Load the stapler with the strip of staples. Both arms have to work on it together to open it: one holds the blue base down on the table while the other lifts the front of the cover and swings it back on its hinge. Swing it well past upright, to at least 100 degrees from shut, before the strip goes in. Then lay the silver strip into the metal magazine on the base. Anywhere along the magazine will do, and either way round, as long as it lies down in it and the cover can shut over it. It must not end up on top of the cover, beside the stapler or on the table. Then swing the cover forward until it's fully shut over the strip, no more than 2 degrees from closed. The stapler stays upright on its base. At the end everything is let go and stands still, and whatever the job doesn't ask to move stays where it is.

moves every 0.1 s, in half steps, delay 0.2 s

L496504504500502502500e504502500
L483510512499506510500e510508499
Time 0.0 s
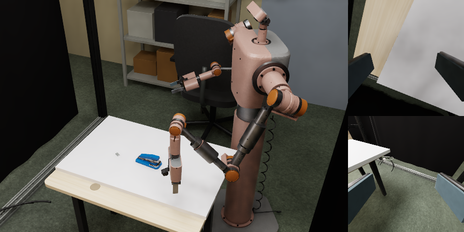C534 R496793764406533491490498599078e646772791 L499796553499600497491502600078e560776553

L471520525498512518500e524516500
L462530541500518526500e536524503
L456534558501522532500e548530505
L457530576501528534500e556532505
L459524593502532538500e562532508
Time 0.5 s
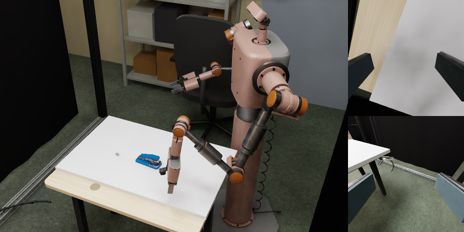C534 R496793764406533491490498599078e646772791 L492802560484599498499502600078e567780554

L466514607508532541500e570532507
L479502617510532541500e572530507
L491490620512530539500e571526509
L501480617512528537500e567520508
L508472607513526533500e560516506
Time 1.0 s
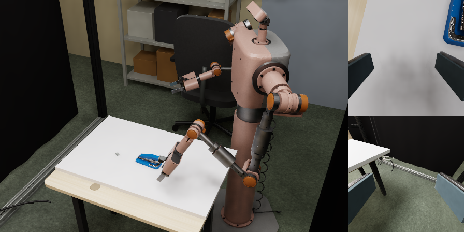C534 R496793764406533491490498599078e646772791 L483805586450586513526501596078e584788556

L513470592513522527500e550512505
L514472568510514519500e536508503
L508482541507508513500e520504502
L502492518503506506500e508500499
L502498504
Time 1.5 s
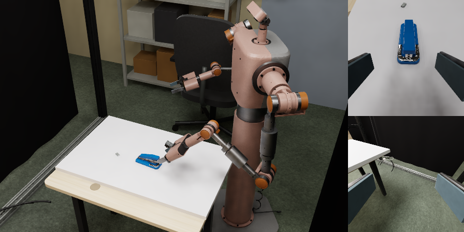C534 R496793764406533491490498599078e646772791 L485799609435569532543499590078e597792558

L498496502
L498496502
L498496502
hold
R500498502e501502494
R496492504500502500500e500508474
R493484507500506498500e499516450
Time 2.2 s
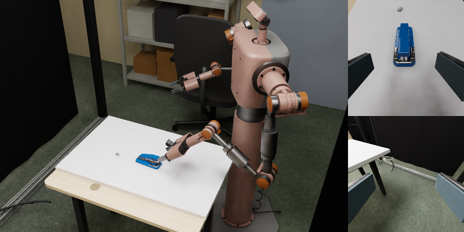C534 R496793764406533491489498599078e646772790 L485799610434567534544499590078e599792558

R493476509500506498500e497520427
R493470509498506498500e494522411
R495468508496504498500e491520401
R500464502e488514396
R502462498496500502500e486510396
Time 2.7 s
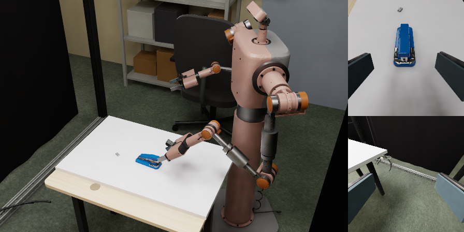C534 R495790766407536494493497600078e646776777 L485799610434567534545499590078e599792558

R504464496496498502500e483504404
R505466494496498504500e484500420
R505472494498498504500e488496439
R504484496e494498461
R502492500e498498484
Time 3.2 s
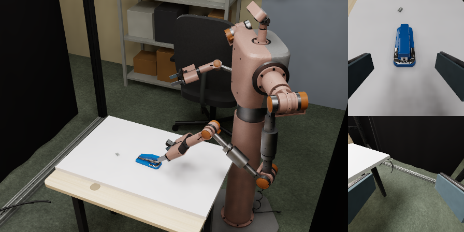C534 R495780764407535492490498600078e642778752 L485799610434567534545499590078e599792558

hold
hold
hold
hold
R493502489498496502500e497502506
R476506460492492503500e485512507
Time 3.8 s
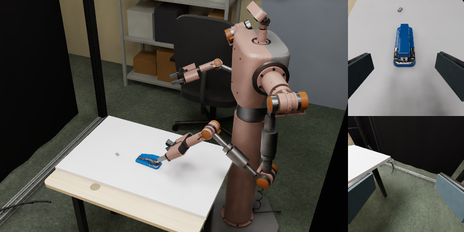C534 R496779764406534491490499600078e642777748 L485799610434567534545499589078e599792558

R455510419485484505500e466522503
R436510373479476508500e444532501
R423508334475470508500e426538501
R423504296477462508500e409540503
R430498268479456508500e395540504
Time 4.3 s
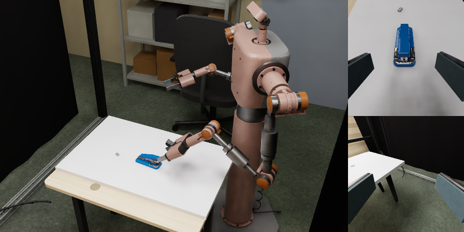C534 R485781744407528475477510597078e632783749 L485799610434567534545499589078e599792558

R444498247483450506500e383536505
R464502241491448505500e375530504
R486512250500450504500e373520506
R502528269508452505500e371512508
R515546299516454506500e373502508
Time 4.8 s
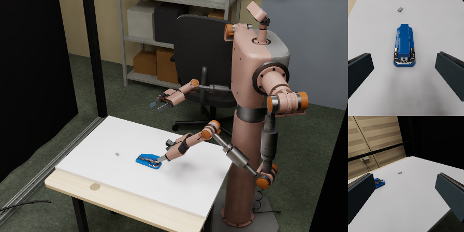C534 R471782682425518436439521577078e604791750 L485799610434567534545499589078e599792558

R518562335522460506500e381494509
R512572375526468504500e391488508
R506574412526476504500e405484509
R501568444524482506500e423484509
R497554468518488506500e445486507
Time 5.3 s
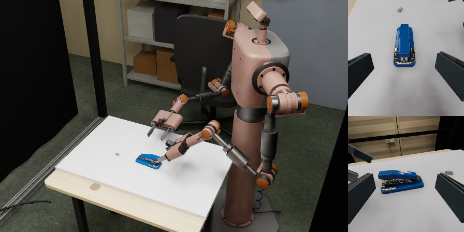C534 R474796638451528418416508553078e575791751 L485799610434567534545499589078e599792558

R496532484512494503500e468490503
R499512494e486496501
hold
hold
hold
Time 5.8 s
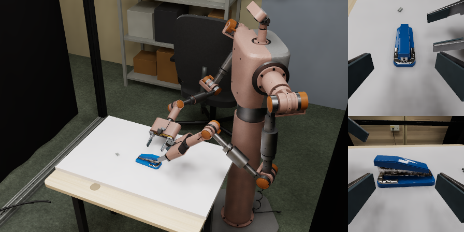C534 R473805632456536418412500547078e563788752 L485799610434567534545499589078e599792558

hold
R498510496500498500460 L494508503500500500462
R495516491500498500460 L485514507500500500462
R497512494500500500460 L489512505498500500483
R497510492500500500460 L489510505
R497512490500500500474e479494506 L487512505
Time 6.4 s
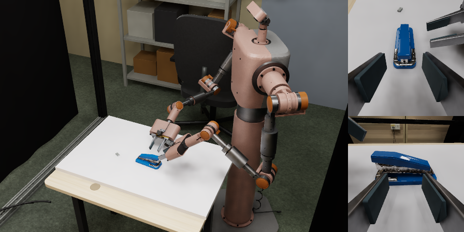C534 R473807631456536418412499547042e562788753 L484800611434567534545499589045e598792558

R497510492e477494510 L489512505
R497510490 L489510505
R495510491 L489510505500502498500e491498493
R497508492 L489508505e491496491
R499506492498498500500 L492506503
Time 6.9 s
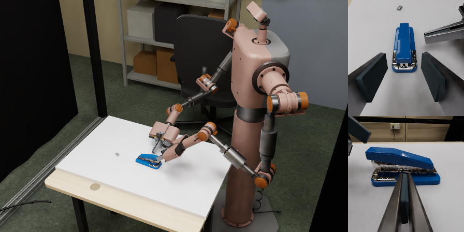C534 R472810629456536418412499547000e559787753 L481802612434567533545500589042e597792559

R497506492e484494504 L494508501
R497506494 L494508501
R497504494 L494506503
R497504494 L494506503
R499504494 L494506501
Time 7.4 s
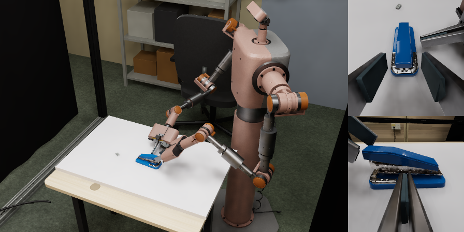C534 R471811627457535417411499546000e556786753 L479804613435568534546500589042e595791559

R498504496 L494504501
R498502496e483494508 L496504502
R498502496e481492508 L498504502
R500502496 L498504502e499498490
R498502498 L496504502e497498488
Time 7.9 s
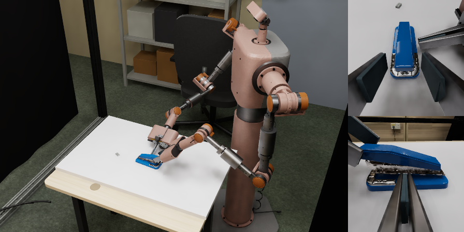C534 R470812626457535417411500546000e554785752 L478806613435568534546500589042e594791559

R498502496 L496502502
R498500496 L496502502
R498500496 L496504502500502500500
R498502496e484494504 L498504502
R498502496e483492506 L498504500
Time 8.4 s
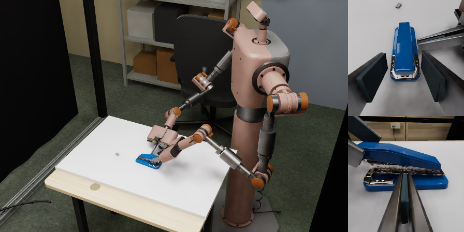C534 R470813625457536417411499546000e553784753 L476806614435568534546500589042e593791558

L496502500
R498502498 L496502502
R498502496 L496504502
hold
hold
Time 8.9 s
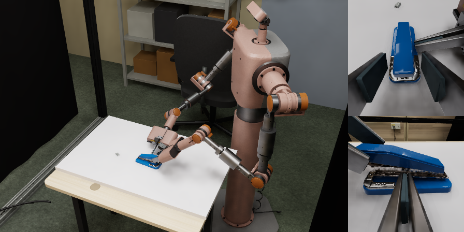C534 R470813624457535417411499546000e550783753 L476807614435568535547499588042e593791558

Re492496503
Re492496503
hold
hold
hold
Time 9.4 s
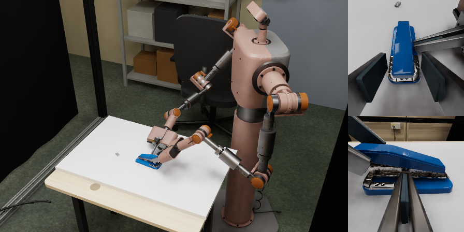C534 R469813623457535417411499546000e550783753 L476808615435568535547499588042e593791558

R498500498500500500507 L500502500500500500495
R496500496 L498504498500500500495
R496498496 L496504498500502500494
R498498496 L498504498500502500494
R498502498 L498502498500500500494
R498504500 L500500500500500500494
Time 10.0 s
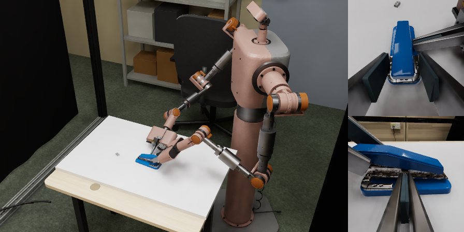C534 R469813623457535417411499546000e549782753 L475808615435568535547499588036e592791557

R500506500 L500500500500500500494
R502504500 L500500500500500502494
R502504500 L500500500500500500494
R500504500 L500500500500500500494
R500504500 L500500500500500500495
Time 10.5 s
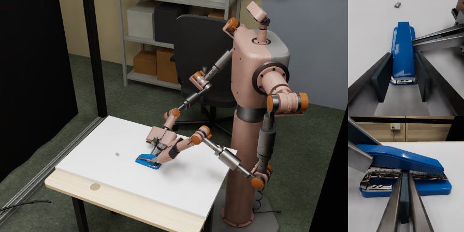C534 R468813623456535417411500546000e549782752 L475808614435567535547499588026e592791557

R502504500 L500500500500500500495
R502506500 L500500500500500500507
R500508502
R500506502
R502504500
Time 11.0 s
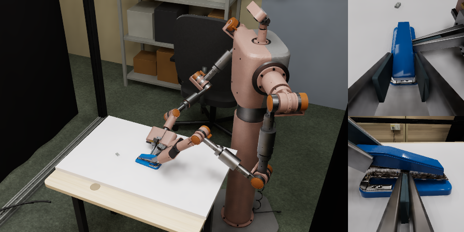C534 R468813623456534417411500546000e548782752 L475808614435567535547499588025e592791557

hold
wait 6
L498492500
L496486502498500496500
L492474503495500489500
L487464507493500487500
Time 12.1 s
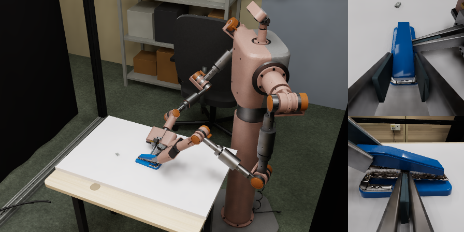C534 R468813623456534417411499546000e548782752 L475808614435568535547499588025e592791557

L477456512491500485500
L468448515490500483500
L460446520490500483500
L456452524490500483500
L462464520493500487500e415448508
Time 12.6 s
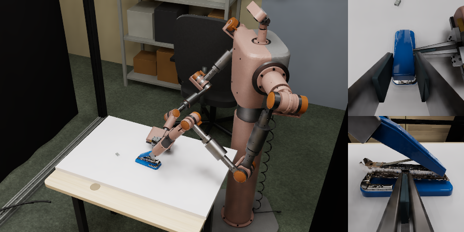C534 R468813623456534417411499546000e548782752 L471799616448580529547499588025e571784562

L470476517495500491500e436456494
L475486514493502493500
L475486512495500493500
L483490508499500494500
L483494510497500494500e465466491
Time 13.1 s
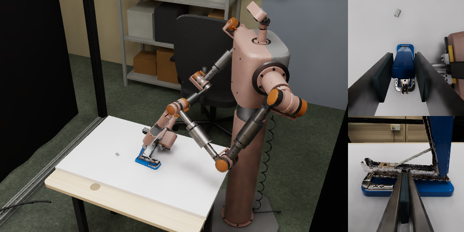C534 R468813623456534417411499546000e548782752 L463792621457587524548500588025e552772565

L477494512495498491500e455458490
L473494511495500491500
L473494513495500491500
L483496510496500496500
L483498508496500496500e471466493
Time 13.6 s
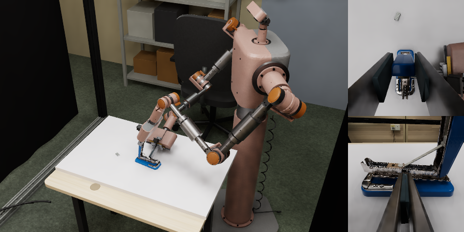C534 R468813623456534417411499546000e548782752 L457790624463591520547499588025e542763566

L477500512497500492500e462454494
L475502512495502489500
L475502512495500491500
L475504514495500493500
L475508514495500491500e467450511
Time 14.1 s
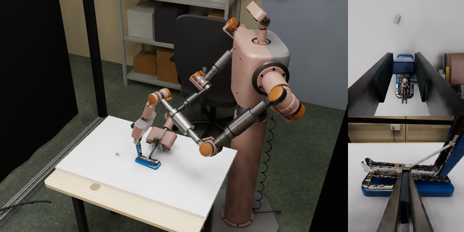C534 R468813623456534417411499546000e548782752 L453790626469594517547499588025e535755568

L477508514495500491500e465442509
L479506508495502493500
L481510508495500491500
L479512510495500491500
L481510508495500493500e478452520
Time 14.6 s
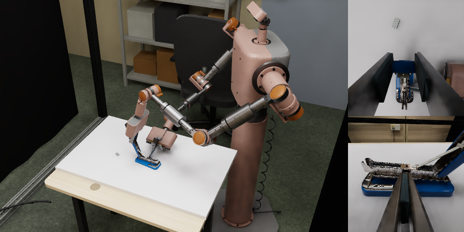C534 R468813623456534417411499546000e548782752 L446792630477597513547499588025e527743574

L485510509497500494500e480454516
L487512505497500494500
L492506503498498496514
L498502502500498498513
hold
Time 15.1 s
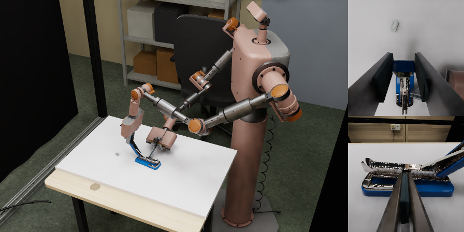C534 R468813623456534417411499546000e548782752 L442795632483598510547499588030e523733580

hold
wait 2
L500460500
L500420500
L496442500
L498482500
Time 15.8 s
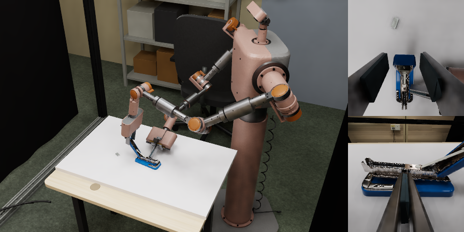C534 R468813623456534417411499546000e548782752 L443791632485598509547499588039e522731581

hold
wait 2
L502502498500504502500e497494488
L507506493498508500500e491480463
L509508487498508500500e492476461
L505504488e497488474
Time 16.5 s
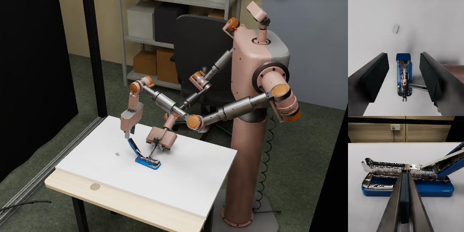C534 R468813623456534417411499546000e548782752 L443786632484598510548499587039e521728579

L503502494
hold
hold
hold
L498518502e502502504
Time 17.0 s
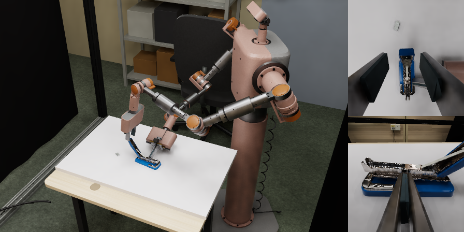C534 R468813623456534417411499546000e548782752 L444787630484598510551500586039e520725574

L494552503e503512510
L494556503e505514513
L500532500e501508508
L502508500
hold
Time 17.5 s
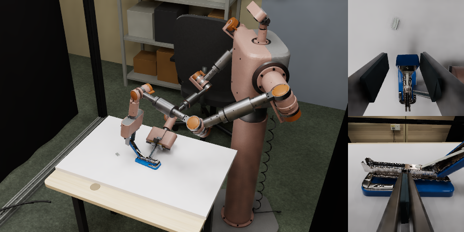C534 R468813623456534417411499546000e548782752 L443795631485598510550499586039e521727575

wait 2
L500502502500500500495
L498504504500500500495
L506496499502500502494
L515486493503500506494e515544473
L517484490505500509494e519554466
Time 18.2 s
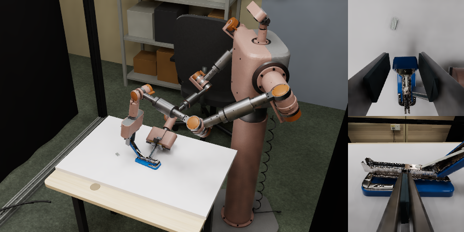C534 R468813623456534417411499546000e548782752 L443796631484598510551499586035e521728576

L519490490507500509494
L511494493504500504494
L502500496500500500494
L500502500500500500494
hold
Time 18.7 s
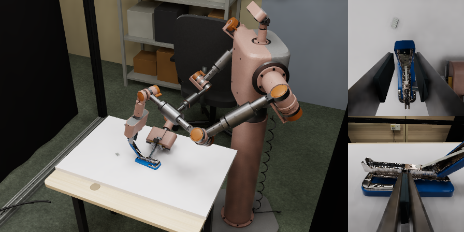C534 R468813623456534417411499546000e548782752 L446792629478597514551499586023e524736568

hold
hold
hold
L500500500500500500517
L500500500500500500517
hold
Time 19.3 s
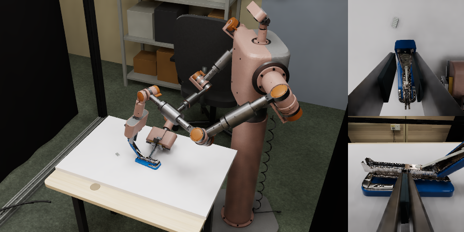C534 R468813623456534417411499546000e548782752 L446792629478597513551499586026e524736568

hold
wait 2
L496504504498500498500
L489508509497500494500
L489510509497500494500
L491508509496500496500
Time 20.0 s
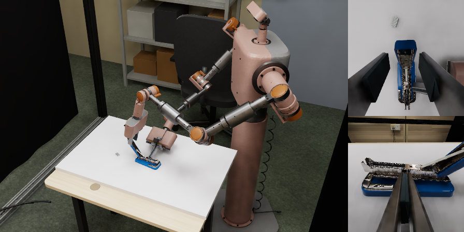C534 R468813623456534417411499546000e548782752 L446793629479597513550499586036e524736569

L491508507
L491506507498500496500
L491506505
L496504504498498498495
L500502502498500498495e501502512
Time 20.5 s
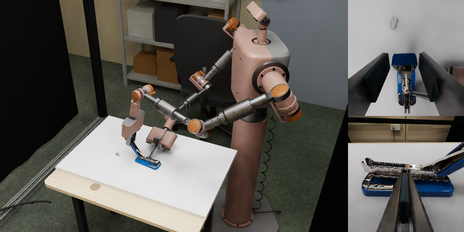C534 R468813623456534417411499546000e548782752 L443796631484598510551500586036e522731576

L500500500500500500494
L500500500502498500494
L500502498500500498494
L500500500500500500494
L500500500500500500494
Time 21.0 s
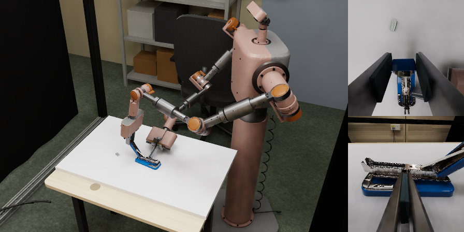C534 R468813623456534417411499546000e548782752 L443796632484598510551499586027e522731579

L500500500500500500494
L500500500500500500495
L500500500500502500507
L506492497502500504500
L515486491503500506500
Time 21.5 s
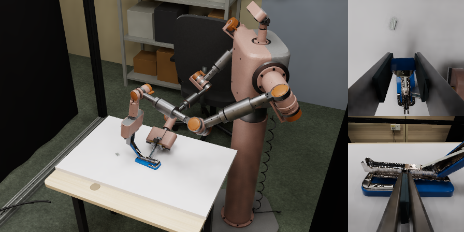C534 R468813623456534417411499546000e548782752 L443796632485598510551499586025e522731579

L519484490505500509500
L517486488505500509500
L511492493504500504500
L504498498
hold
